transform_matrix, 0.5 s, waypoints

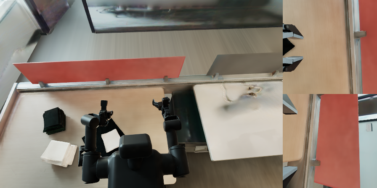R 565 -214 229, 95 15 -28, 15 -99 -2, 107. L 484 231 161, 61 -7 -79, -11 -99 1, 42. Camera -108 -27 1402, 52 -2 -85, -5 -100 0
right matrix: 0.280 0.155 0.947 0.565 0.028 -0.988 0.153 -0.214 0.960 -0.016 -0.281 0.229; gripper: 0.107
left matrix: 0.787 -0.110 0.608 0.484 -0.083 -0.994 -0.073 0.231 0.612 0.007 -0.791 0.161; gripper: 0.042

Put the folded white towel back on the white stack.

left matrix: 0.933 0.326 0.154 0.289 0.321 -0.945 0.055 0.282 0.164 -0.002 -0.986 0.076
